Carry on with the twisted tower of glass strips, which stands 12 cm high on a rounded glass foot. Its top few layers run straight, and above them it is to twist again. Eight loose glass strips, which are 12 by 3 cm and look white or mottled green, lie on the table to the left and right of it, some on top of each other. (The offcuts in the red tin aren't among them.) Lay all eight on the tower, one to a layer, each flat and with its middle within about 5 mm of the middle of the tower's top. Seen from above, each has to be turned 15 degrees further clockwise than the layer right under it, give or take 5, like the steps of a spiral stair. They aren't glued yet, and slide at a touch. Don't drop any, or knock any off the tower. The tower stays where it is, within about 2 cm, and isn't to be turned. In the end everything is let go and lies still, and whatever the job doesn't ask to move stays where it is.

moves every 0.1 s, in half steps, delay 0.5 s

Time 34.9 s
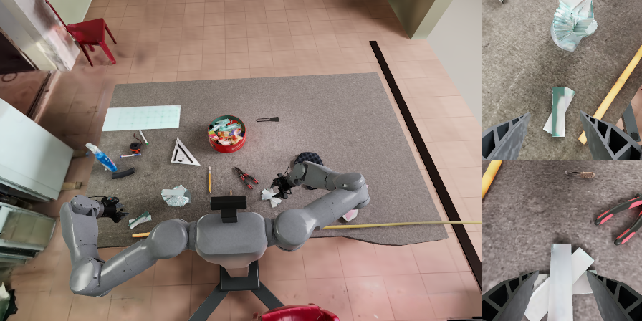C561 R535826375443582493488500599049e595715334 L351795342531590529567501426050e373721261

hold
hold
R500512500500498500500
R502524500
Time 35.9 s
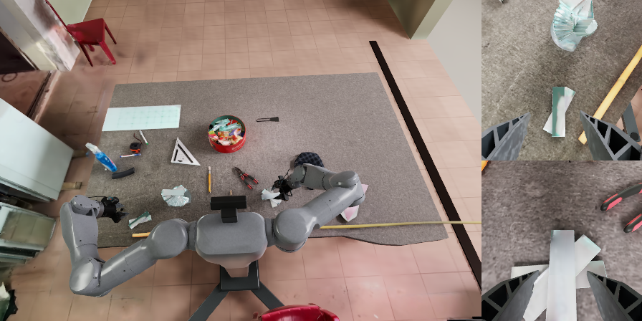C561 R535832375443582493487500599049e593718337 L351795342531590529567501426050e373721261

R500500502500500500464
R500500502500500498471
R500500500500500498471
R500500500500500500471
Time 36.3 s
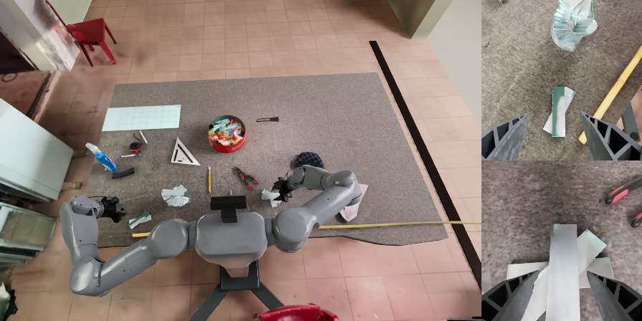C561 R535834374443582492487500599037e592719338 L351795342531590529567501426050e373721261

hold
hold
hold
hold
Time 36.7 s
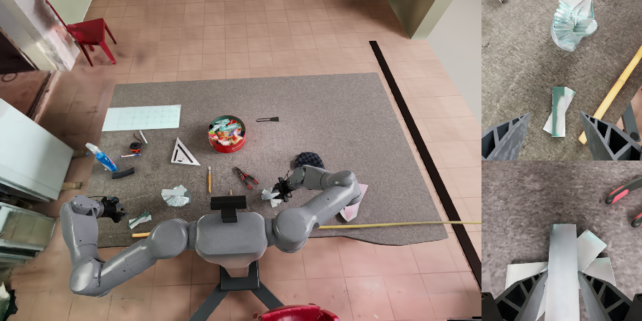C561 R535834374443582492487500599030e591719338 L351795342531590529567501426050e373721261

R500484500
R500470500
R482434504
R464406504
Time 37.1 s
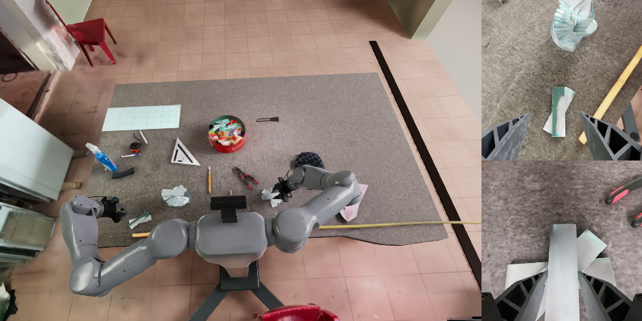C561 R535834374443582492487500599030e592719337 L351795342531590529567501426050e373721261

R420408504502506502490
R386426506504512502490
R365442496502510504490
R359452494502510504490
R358458492500510502490
